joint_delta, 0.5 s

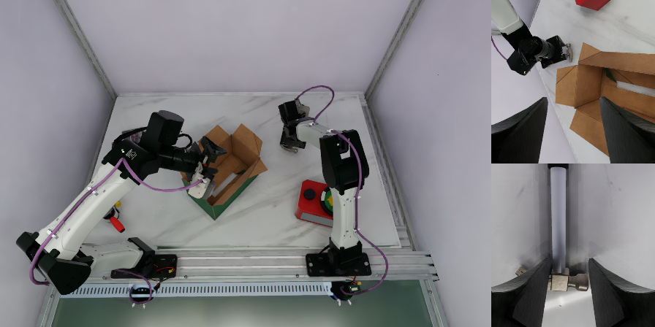R joints 17 123 84 -23 22 28, 473 -212 22, 54 -23 -81, -31 -95 7, 45. L joints -36 67 75 -52 39 93, 213 58 307, 9 -84 -54, -53 42 -74, 59. Camera -184 -6 960, 51 -1 -86, -1 -100 0

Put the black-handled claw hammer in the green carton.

R498524510553494502501 L500500500500500500501
